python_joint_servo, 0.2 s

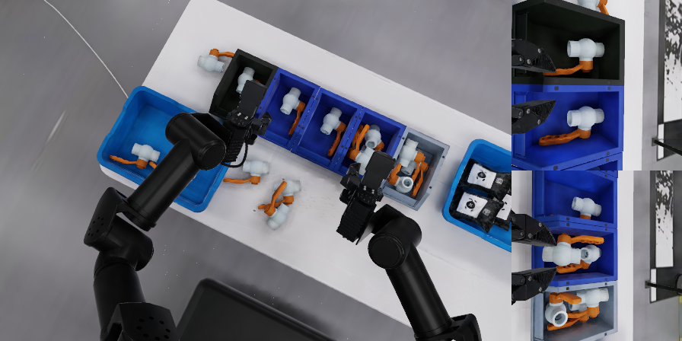R joints -45 -17 56 -87 -92 36 -71, 551 -7 124, 59 2 -80, 2 -100 0, 35. L joints -31 36 -24 -83 66 58 31, 581 306 69, 57 1 -82, 2 -100 0, 42. Camera 210 125 1410, 17 8 -98, 45 -89 0
right.servo_j([-0.790, -0.291, 0.982, -1.514, -1.603, 0.624, -1.233])
right.gripper.move(0.035)
left.servo_j([-0.542, 0.621, -0.411, -1.446, 1.157, 1.016, 0.536])
left.gripper.move(0.042)

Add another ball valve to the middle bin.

right.servo_j([-0.805, -0.372, 0.935, -1.568, -1.660, 0.671, -1.237])
right.gripper.move(0.026)
left.servo_j([-0.507, 0.645, -0.344, -1.562, 1.258, 1.091, 0.641])
left.gripper.move(0.049)
